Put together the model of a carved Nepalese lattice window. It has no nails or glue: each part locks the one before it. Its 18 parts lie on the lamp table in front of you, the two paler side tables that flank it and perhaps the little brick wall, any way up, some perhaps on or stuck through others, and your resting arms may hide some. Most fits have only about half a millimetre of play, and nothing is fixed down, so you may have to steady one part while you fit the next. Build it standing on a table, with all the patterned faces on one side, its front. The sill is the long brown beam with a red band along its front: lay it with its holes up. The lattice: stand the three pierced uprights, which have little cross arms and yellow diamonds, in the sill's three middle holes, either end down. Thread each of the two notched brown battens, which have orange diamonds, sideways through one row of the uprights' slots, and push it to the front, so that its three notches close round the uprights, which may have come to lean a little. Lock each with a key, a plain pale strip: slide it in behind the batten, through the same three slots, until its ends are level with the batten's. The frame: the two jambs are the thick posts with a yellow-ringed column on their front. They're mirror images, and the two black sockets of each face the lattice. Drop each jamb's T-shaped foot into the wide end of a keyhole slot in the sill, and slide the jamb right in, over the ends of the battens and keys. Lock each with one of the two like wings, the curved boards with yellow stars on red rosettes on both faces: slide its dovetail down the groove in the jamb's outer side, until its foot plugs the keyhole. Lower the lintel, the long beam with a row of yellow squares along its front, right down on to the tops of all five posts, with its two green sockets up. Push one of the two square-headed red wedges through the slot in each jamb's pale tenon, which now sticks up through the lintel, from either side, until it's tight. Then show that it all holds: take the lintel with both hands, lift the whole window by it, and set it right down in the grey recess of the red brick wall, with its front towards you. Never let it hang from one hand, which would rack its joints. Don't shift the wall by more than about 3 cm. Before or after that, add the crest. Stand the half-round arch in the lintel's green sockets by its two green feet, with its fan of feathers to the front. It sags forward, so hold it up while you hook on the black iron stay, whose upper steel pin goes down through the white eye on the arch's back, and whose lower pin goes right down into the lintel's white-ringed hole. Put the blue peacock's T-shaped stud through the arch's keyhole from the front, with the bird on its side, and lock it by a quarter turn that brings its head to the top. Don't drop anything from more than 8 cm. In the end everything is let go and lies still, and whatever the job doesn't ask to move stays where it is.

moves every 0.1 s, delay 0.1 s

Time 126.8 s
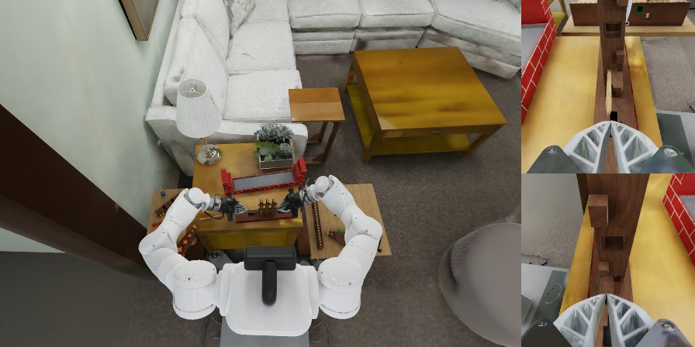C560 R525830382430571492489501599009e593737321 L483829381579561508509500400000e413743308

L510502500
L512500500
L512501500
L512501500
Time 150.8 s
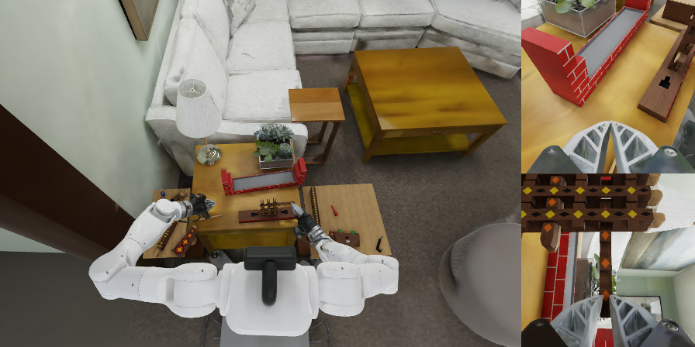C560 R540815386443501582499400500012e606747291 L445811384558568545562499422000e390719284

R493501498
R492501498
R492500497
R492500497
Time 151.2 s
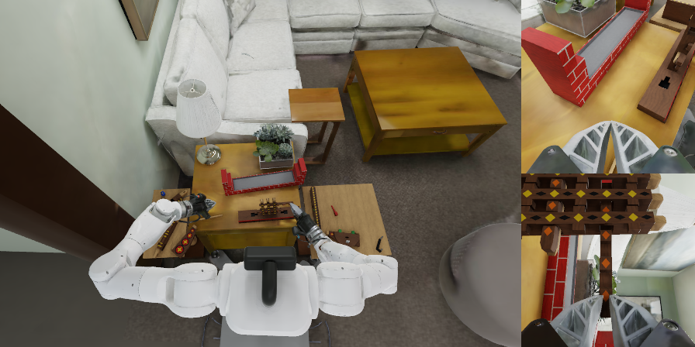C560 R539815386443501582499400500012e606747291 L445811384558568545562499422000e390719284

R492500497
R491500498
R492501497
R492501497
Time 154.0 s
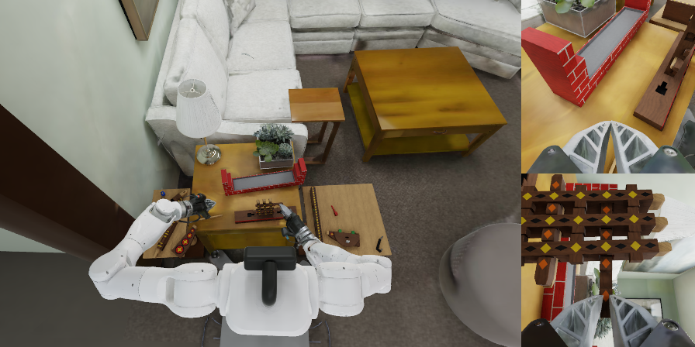C560 R526815385443501582499400500012e602750292 L445811384558568545562499422000e390719284

R496500498
R496500498
R497500498
R498500499
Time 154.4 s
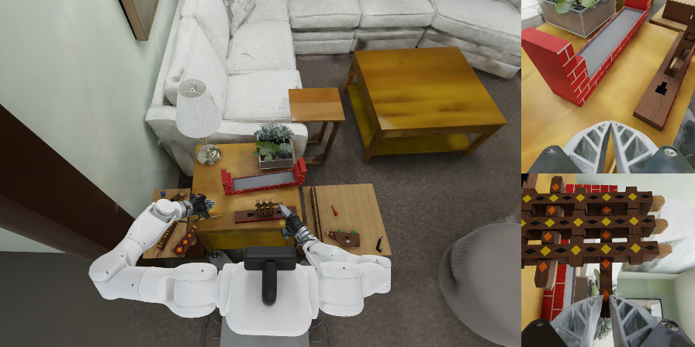C560 R525815384443501582499400500012e602751292 L445811384558568545562499422000e390719284

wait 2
R500500501
R501500503501500499500
R502499504
R500499503
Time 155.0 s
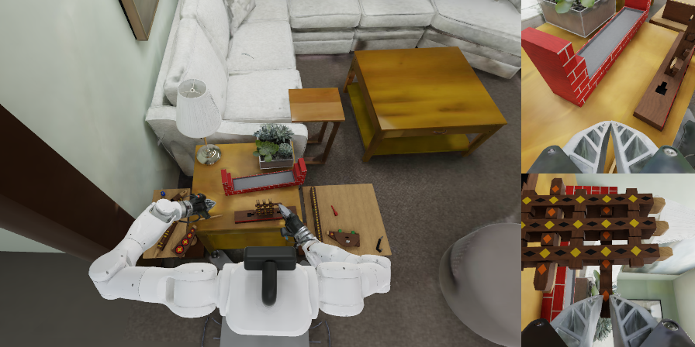C560 R525815384443501582499400500012e601751292 L445811384558568545562499422000e390719284

R498500502
R496500501
R495500501
R497500500
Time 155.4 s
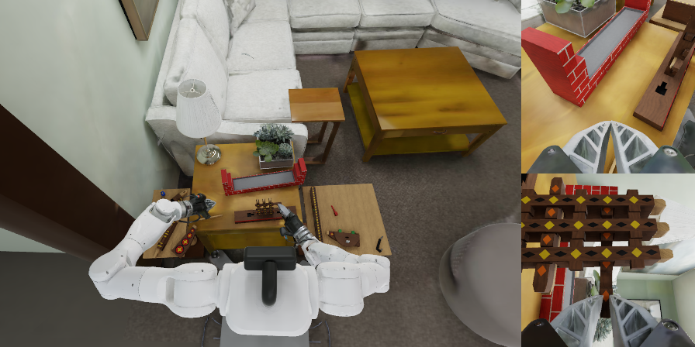C560 R524815385443501582499400500012e601751292 L445811384558568545562499422000e390719284

R497499500
R496499500
R496500500
R497500500
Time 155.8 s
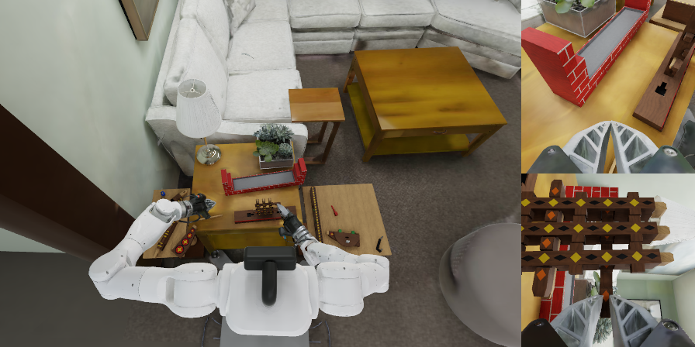C560 R523815385443501582498400500012e601751292 L445811384558568545562499422000e390719284

hold
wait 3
R499500500
R496500500
R495500500499501500500
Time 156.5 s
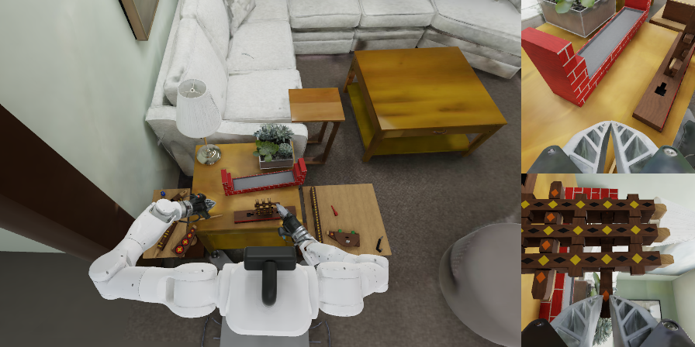C560 R522815385443500582498400500012e600752292 L445811384558568545562499422000e390719284

R494500500
R494499500
R495499499
R494500499
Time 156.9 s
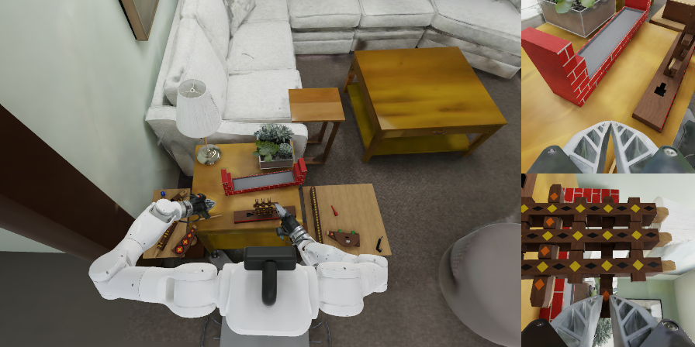C560 R520815385444501583498400500012e600752293 L445811384558568545562499422000e390719284

R493500500
R494500500
R497500500
hold
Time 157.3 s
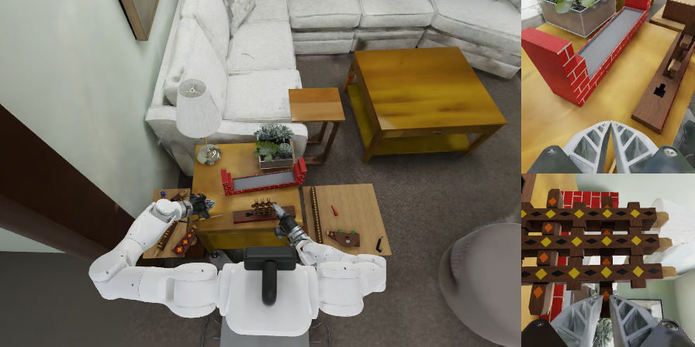C560 R518815385444501583499400500012e599753293 L445811384558568545562499422000e390719284

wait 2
R499500500499500499500
R497500500
R498499499
hold
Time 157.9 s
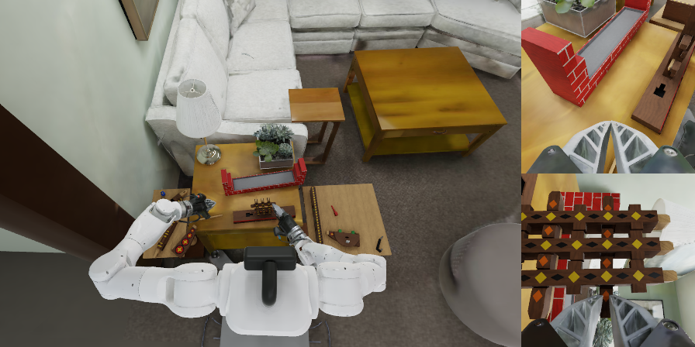C560 R517815385444502583498400501012e599753293 L445811384558568545562499422000e390719284

hold
hold
hold
R501500499500501500490
R501500498
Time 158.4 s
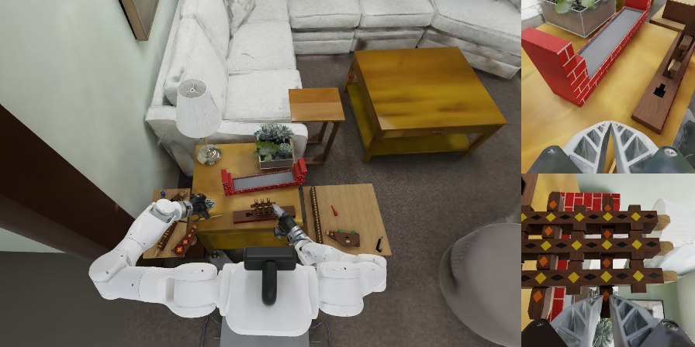C560 R517815385444502583498400501012e599753293 L445811384558568545562499422000e390719284

R500500496
R501500495
R501500495
R501500494
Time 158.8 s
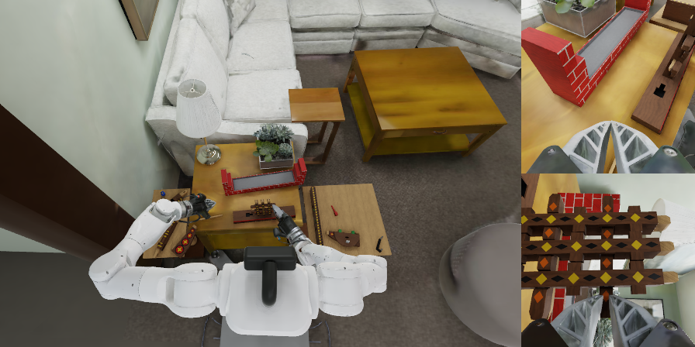C560 R517815383444503583498400501011e599753292 L445811384558568545562499422000e390719284

R503500496
R505500499
R502500500
R498501499
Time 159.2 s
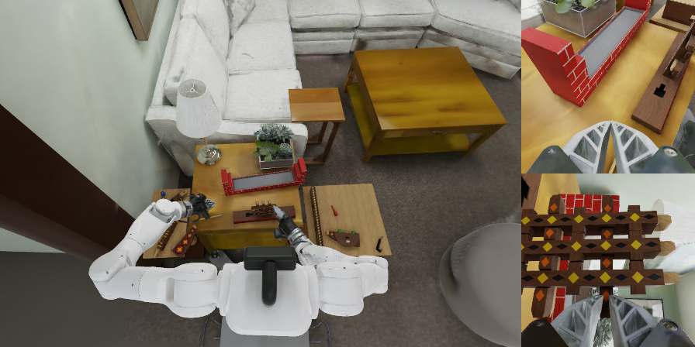C560 R518815382444502583498400501011e600752292 L445811384558568545562499422000e390719284

R496501499
R494500499
R495500499
R499501499
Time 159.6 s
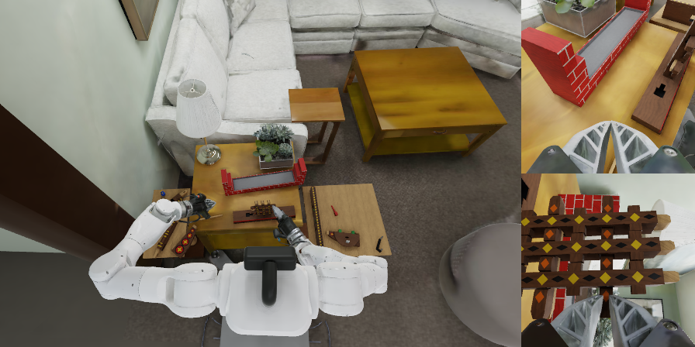C560 R517815382445502583497400501011e600753292 L445811384558568545562499422000e390719284

R502501500
R502500500
R504500500
R506500501
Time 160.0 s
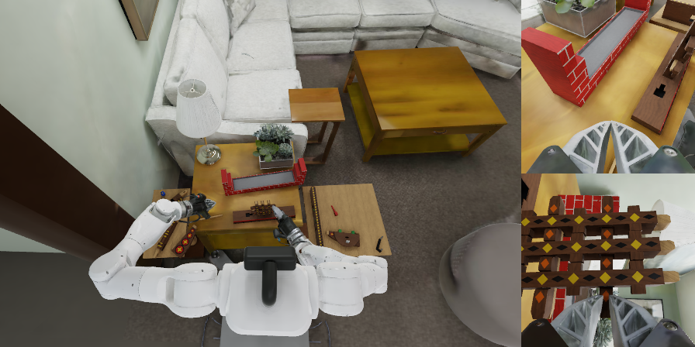C560 R517815382444502583498400501011e600752292 L445811384558568545562499422000e390719284

R504500501
R503501501
R502501501
R502500501
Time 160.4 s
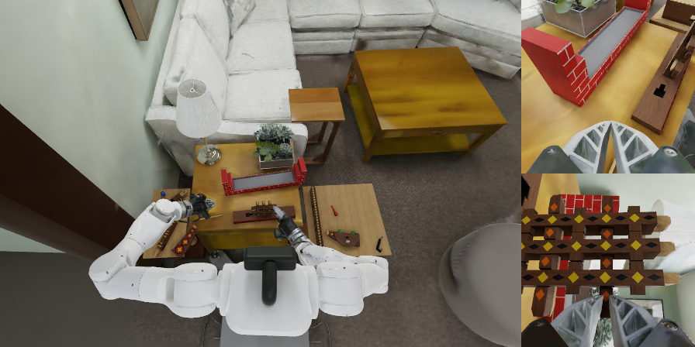C560 R518815382444502583498400501011e600752291 L445811384558568545562499422000e390719284

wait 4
R502501501502500501490
R502502501505501502490
R498503499503501501490
R493502496
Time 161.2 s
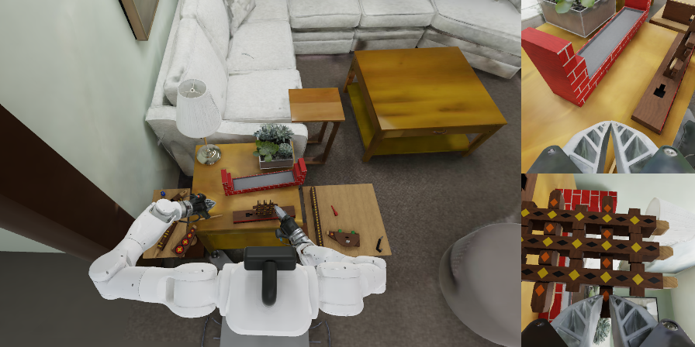C560 R519815383445499583499400497012e598753291 L445811384558568545562499422000e390719284

R497501498
R501501499
R502501499
R504501499
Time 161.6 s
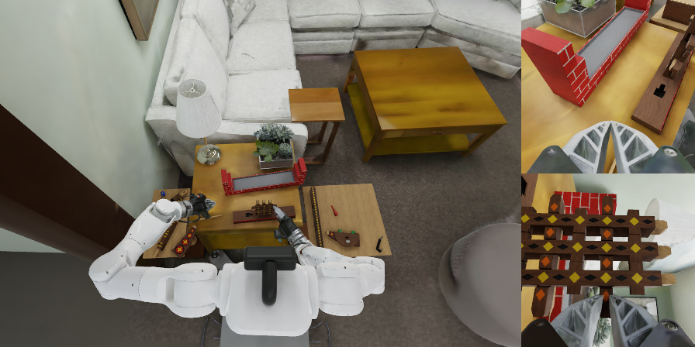C560 R519815382445498583499400498012e598754291 L445811384558568545562499422000e390719284

R501501499
R498501499
R496501499
R497501499
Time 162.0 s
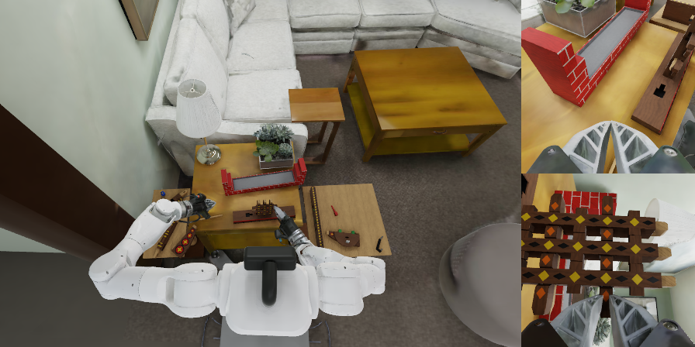C560 R519815382445498583499400497012e598754291 L445811384558568545562499422000e390719284

R499501500
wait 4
L489510496499505503517
L479521492497511507517
L479520495497509506513
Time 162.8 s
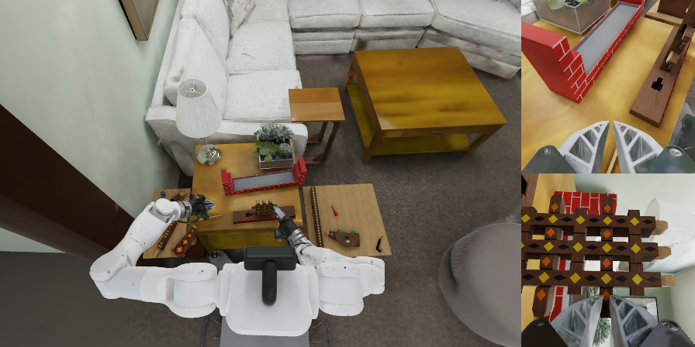C560 R519816382445498583499400498012e598754291 L442814382558571541557500418010e390720285

L480518498498508505500
L477522495498511507500
L480519496498509506500
L481518497497509505500
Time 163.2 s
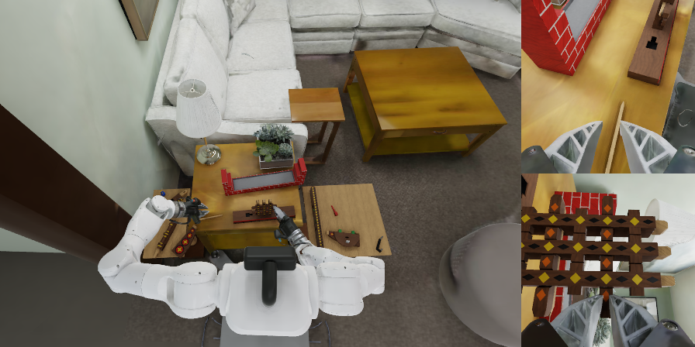C560 R519816382445498583499400497012e598754291 L433823379556577529544502410017e393725289

L479520495497510506500
L480518497498508506500
L489510500499505503500
L492508500499504502500
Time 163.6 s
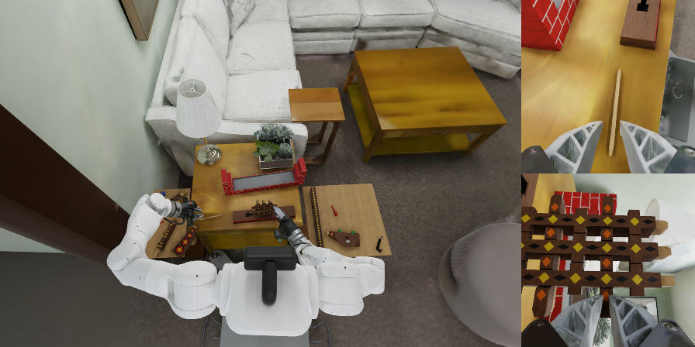C560 R519816382445498583499400497011e598754291 L426830377553583520532502405017e396729295

L491510498499505503500
L491510497498504503500
L493507498499503502500
L494505499499503502500
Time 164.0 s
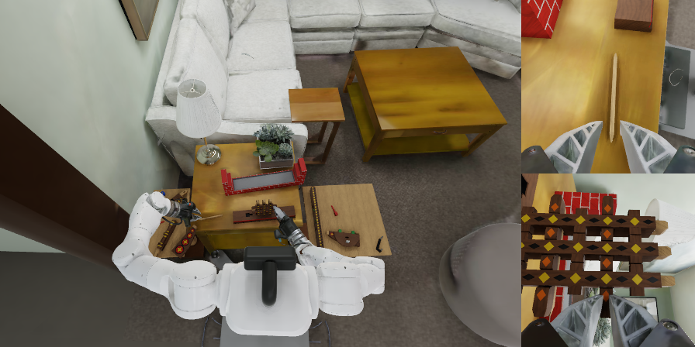C560 R519816382445498583499400497011e598754291 L422834376551585515526501403017e398731298

L494506498499503502500
L495505500500503501500
L495505499499503502500
L495505499499502502500
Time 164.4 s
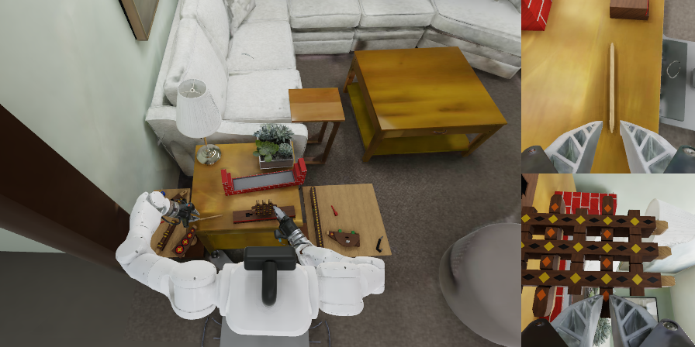C560 R519816382445498583499400497011e598754291 L420836375549586512522501402017e400732300

L498503500
L499502499
hold
hold
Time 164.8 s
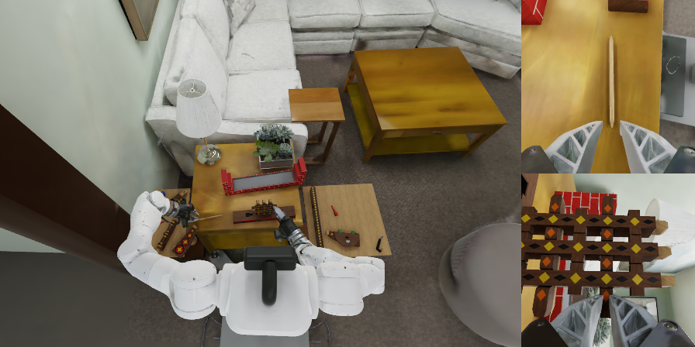C560 R519816382445498583499400497011e598754291 L419837375549587511521501402017e401733301

hold
L504508500
L508515501499501500500
L509517501
L508514502
L507513502
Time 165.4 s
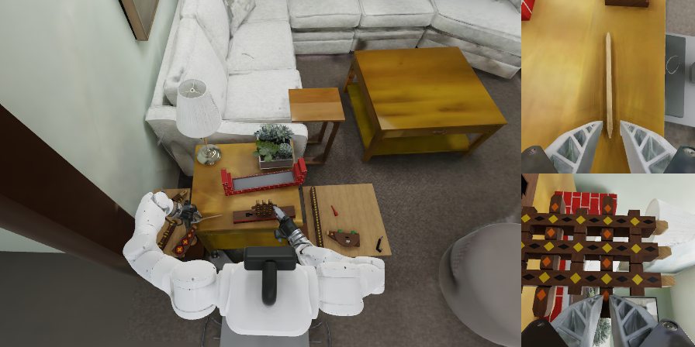C560 R519816382445498583499400497011e598754291 L422843375549587510520500402017e404735304

L507512502
L504507500500500500483
L500503500500500500483
L499501500500500500494
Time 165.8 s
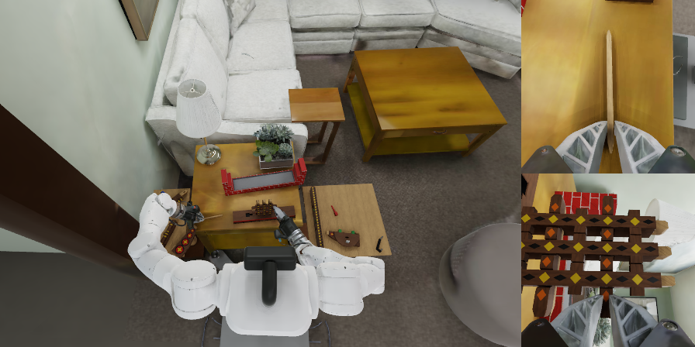C560 R519816382445498583499400498011e598754291 L424846376549587510520500402006e406737305

hold
hold
hold
L499496500
L499492500
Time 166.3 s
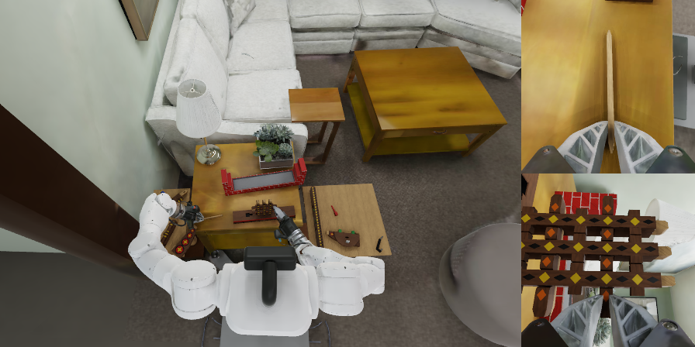C560 R519816382445498583499400498011e598754291 L424846376549587510520500402005e406737305

L500480500
L501471500
L500479501
L500492500
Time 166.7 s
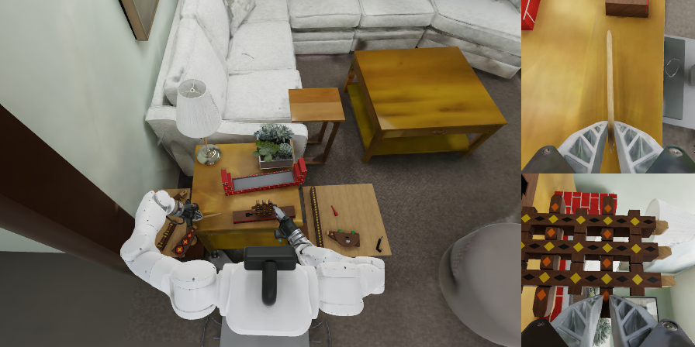C560 R519816382445498583499400498011e598754291 L424839376549587510520500402005e402733302

hold
hold
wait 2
L520487502500501500496
L539474503500503500496
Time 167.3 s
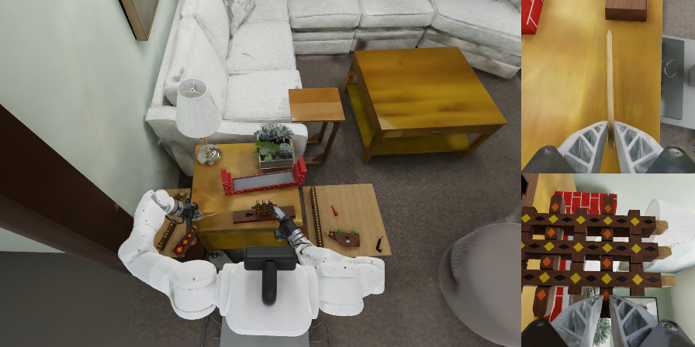C560 R519816382445498583499400498011e598754291 L425837376548587509520499402005e401732301

L551467505502506499496
L550466506502506499496
L550466506502506499496
L549466506502506500496
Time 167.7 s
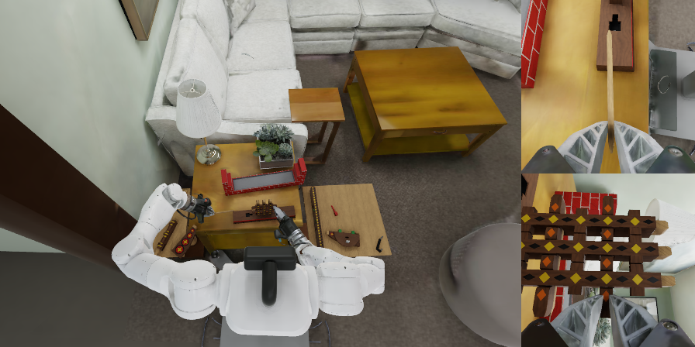C560 R519816382445498583499400498011e598754291 L444825376549587507514500401005e398729300

L536476504501504500496
L524487504
L514494502
L512496502
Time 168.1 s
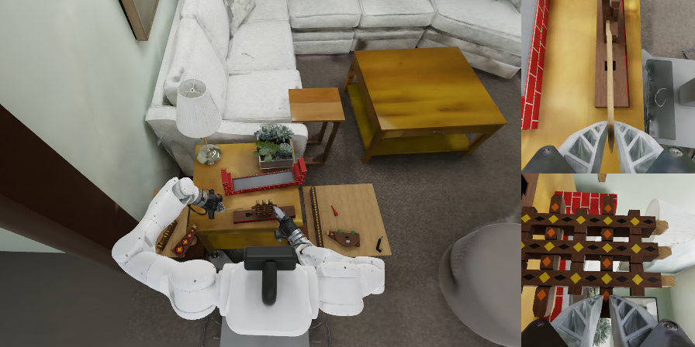C560 R519816382445498583499400498011e598754291 L456817377550587505510500401005e399728301

L509496503
L508497503
L508497502501501500496
L506498502
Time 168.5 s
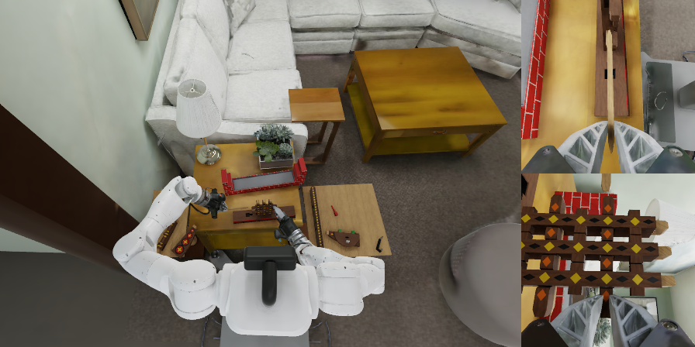C560 R519816382445498583499400498011e598754291 L460816378550587505510500400005e399728302

L506499502
L506499502
L505499501
L502500501
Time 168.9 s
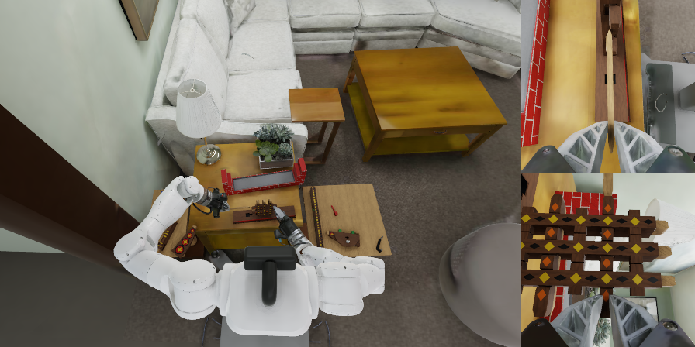C560 R519816382445498583499400498011e598754291 L462816378550587505509501400005e400728303

hold
hold
L502500502501500500508
L503500503
L506500502
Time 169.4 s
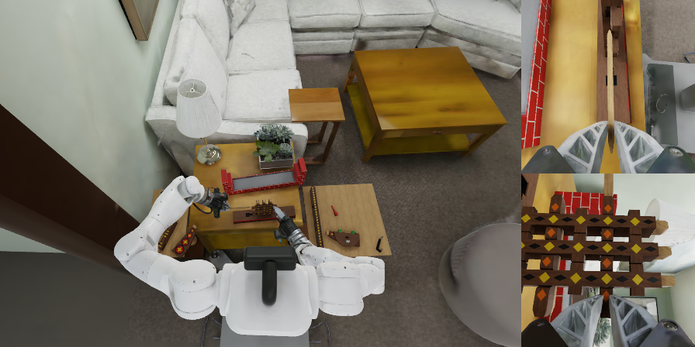C560 R519816382445498583499400498011e598754291 L462816378550586506509501400005e400728303

L507500502
L505500501
L506500501
L507500501
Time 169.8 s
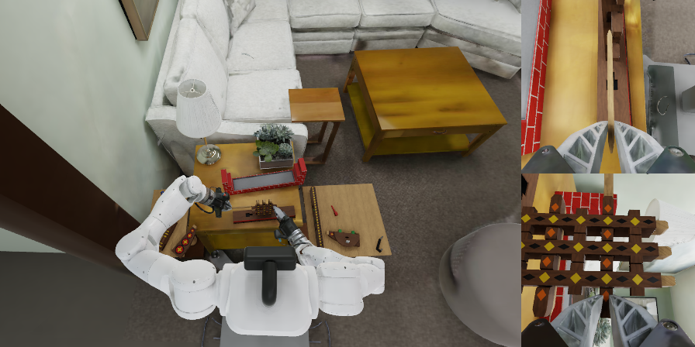C560 R519816382445498583499400498011e598754291 L464816379550586506510501400005e400729304

L506500501
L506500501
L507500501
L506499501
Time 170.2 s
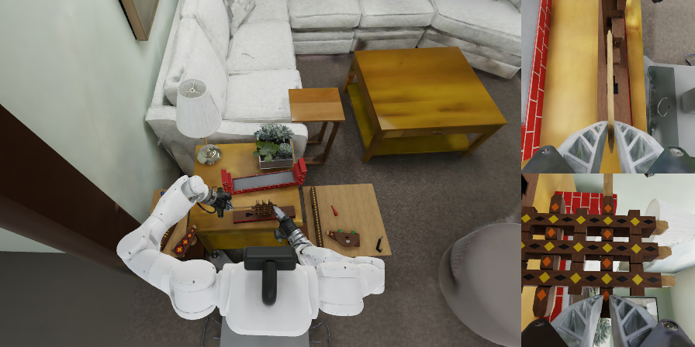C560 R519816382445498583499400498011e598754291 L467816379550586506510501400005e401730304

L505500501
L507500501
L506500500
L506500501
